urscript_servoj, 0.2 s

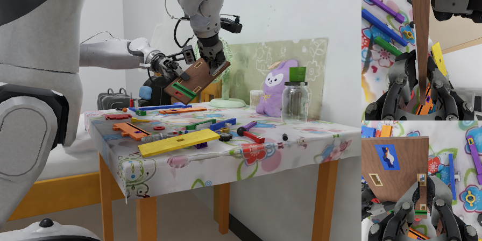R joints 12 -50 -31 -110 40 29 1, 453 -35 184, 49 49 -72, 33 -87 -37, 10. L joints 84 -78 -80 -97 25 -22 -58, 388 31 151, 33 -88 -35, -49 -48 73, 11. Camera -22 -813 207, 41 89 -20, 91 -42 0
servoj([0.2072, -0.8747, -0.5388, -1.9127, 0.6998, 0.5085, 0.0135]) # right
rq_move(235) # right
servoj([1.4644, -1.3646, -1.3890, -1.6998, 0.4369, -0.3914, -1.0137]) # left
rq_move(232) # left

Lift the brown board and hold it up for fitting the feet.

servoj([0.1486, -0.8255, -0.4875, -1.9746, 0.8337, 0.5850, -0.1145]) # right
rq_move(197) # right
servoj([1.4791, -1.3501, -1.3931, -1.7524, 0.4838, -0.3516, -1.0144]) # left
rq_move(255) # left
